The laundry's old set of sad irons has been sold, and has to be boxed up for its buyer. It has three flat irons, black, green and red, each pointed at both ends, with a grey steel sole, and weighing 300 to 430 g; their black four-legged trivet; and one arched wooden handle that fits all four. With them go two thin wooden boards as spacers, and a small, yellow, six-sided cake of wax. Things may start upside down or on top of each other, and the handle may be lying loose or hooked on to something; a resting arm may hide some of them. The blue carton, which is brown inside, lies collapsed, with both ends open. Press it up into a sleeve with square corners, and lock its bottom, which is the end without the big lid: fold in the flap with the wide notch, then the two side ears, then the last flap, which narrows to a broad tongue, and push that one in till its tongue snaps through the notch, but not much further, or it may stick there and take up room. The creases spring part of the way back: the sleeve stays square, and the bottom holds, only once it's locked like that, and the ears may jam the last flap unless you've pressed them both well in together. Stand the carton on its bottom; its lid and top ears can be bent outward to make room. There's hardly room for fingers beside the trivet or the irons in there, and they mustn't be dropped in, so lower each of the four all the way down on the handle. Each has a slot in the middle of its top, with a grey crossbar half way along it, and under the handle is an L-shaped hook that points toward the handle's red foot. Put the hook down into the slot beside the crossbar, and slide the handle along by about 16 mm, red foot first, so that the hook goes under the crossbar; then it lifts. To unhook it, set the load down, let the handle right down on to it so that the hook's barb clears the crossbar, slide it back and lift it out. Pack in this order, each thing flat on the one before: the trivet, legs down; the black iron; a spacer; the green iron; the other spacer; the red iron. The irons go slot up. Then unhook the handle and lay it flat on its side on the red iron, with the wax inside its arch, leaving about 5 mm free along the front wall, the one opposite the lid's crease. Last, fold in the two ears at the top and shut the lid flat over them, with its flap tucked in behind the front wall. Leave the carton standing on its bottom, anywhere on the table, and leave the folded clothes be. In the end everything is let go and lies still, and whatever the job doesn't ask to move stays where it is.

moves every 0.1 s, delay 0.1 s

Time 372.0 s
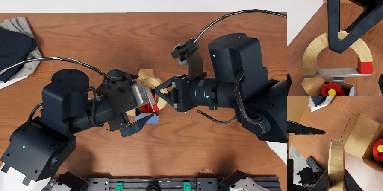C570 R509613295427563527568559544016 L502616292579544542538520409095

L507505503498498500500
L508505503
L508506503498498501500
L508506504498498501500
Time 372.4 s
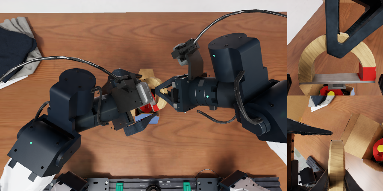C570 R509613295427563527568559544016 L504617293579544542538520409095

L508506504498498500500
L506505503498498500500
L503503501498498500500
L502501500
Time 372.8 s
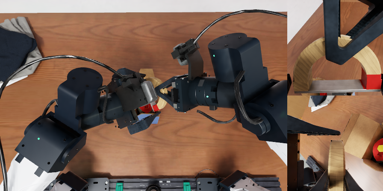C570 R509613295427563527568559544016 L506619294579545542538519409095

L502501499
L502501499
L502501499
hold
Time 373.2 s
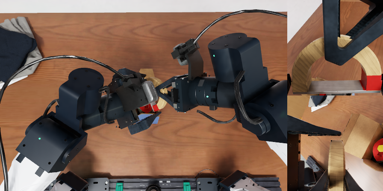C570 R509613295427563527568559544016 L506619294579545543538519410095

hold
hold
L500500500500500500480
L500500500500500500480
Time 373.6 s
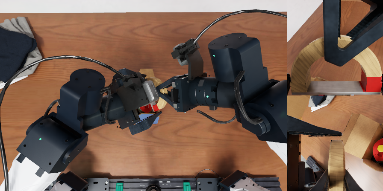C570 R509613295427563527568559544016 L506619294578545543539518410090

L500500500500500500490
L500500500500500500494
L500499500500500500494
L500500500500500500494
L500499500500500500504
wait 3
R500500500500500499525
R500500500500500499525
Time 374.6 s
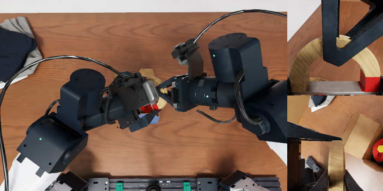C570 R509613295427563528568559544018 L506619294578545543539518410082

R500500500500500499519
hold
hold
R501499502
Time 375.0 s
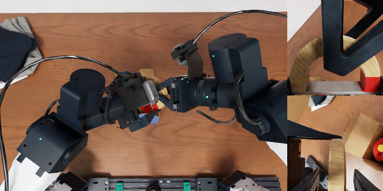C570 R509613295428563527568559544039 L506619294578545543539518410082

R500499502
R500498501
R508491499
R516484496
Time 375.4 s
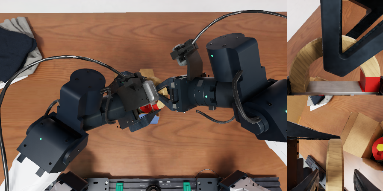C570 R509614295428565527569559543039 L506619294578545543539518410082

R520479494
R521476494503499503500
R520475491503498503500
R520473489504497504500
